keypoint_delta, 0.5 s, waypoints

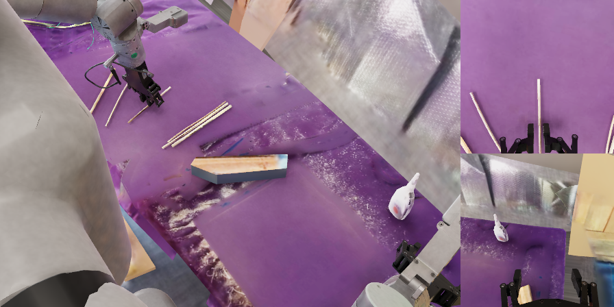R 288 729 361, 57 59 58, 70 2 -71, 70. L -181 915 861, 9 99 12, 79 0 -62, 13. Camera 940, 0 79 61, 100 0 0

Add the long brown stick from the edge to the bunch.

L502515502494500502505500493
